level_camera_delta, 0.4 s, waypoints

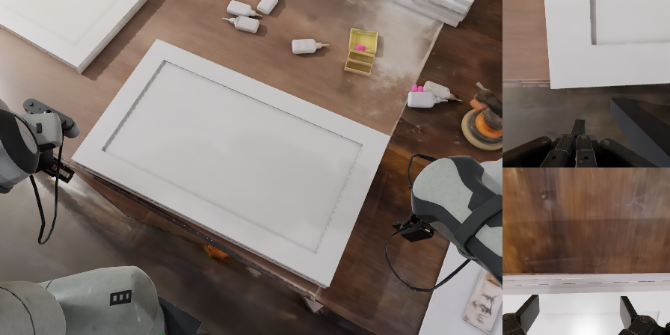R 309 803 237, -26 96 14, -49 0 -87, 87. L -415 866 327, 10 99 0, 87 -9 -49, 0. Camera 955, 0 93 37, 100 0 0

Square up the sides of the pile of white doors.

R500500500500500500501 L498544506501498498499
